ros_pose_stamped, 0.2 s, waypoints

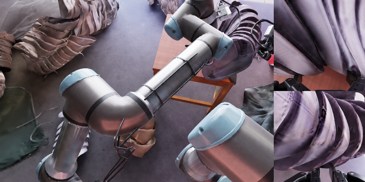R 544 -502 495, 57 12 -81, 74 -51 44, 23. L 596 -324 468, 2 -37 -93, -100 -6 1, 87. Camera 5 -4 1206, 47 3 -88, -6 -100 -7
right_pose: {position: {x: 0.5435, y: -0.5023, z: 0.4947}, orientation: {x: 0.819, y: 0.484, z: 0.292, w: 0.098}}
right_gripper: {position: 0.0226}
left_pose: {position: {x: 0.5958, y: -0.3244, z: 0.4677}, orientation: {x: 0.715, y: -0.674, z: 0.135, w: 0.131}}
left_gripper: {position: 0.0874}

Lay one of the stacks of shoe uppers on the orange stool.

right_pose: {position: {x: 0.5429, y: -0.5097, z: 0.4713}, orientation: {x: 0.818, y: 0.485, z: 0.294, w: 0.096}}
right_gripper: {position: 0.0218}
left_pose: {position: {x: 0.5926, y: -0.3368, z: 0.4447}, orientation: {x: 0.713, y: -0.675, z: 0.137, w: 0.132}}
left_gripper: {position: 0.0876}
